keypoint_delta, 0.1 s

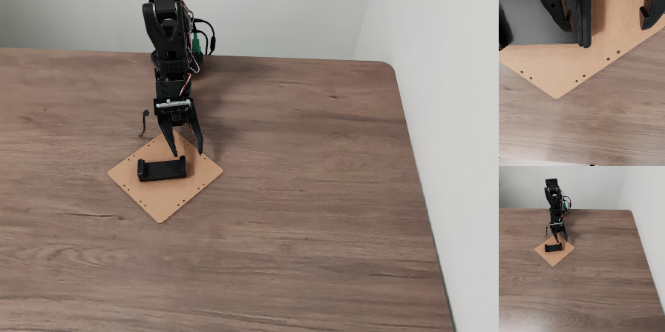R -104 580 448, 14 26 -95, 99 -4 14, 33. Camera 629, 1 81 58, 100 -1 0

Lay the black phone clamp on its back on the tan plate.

R498471509494517504503517504
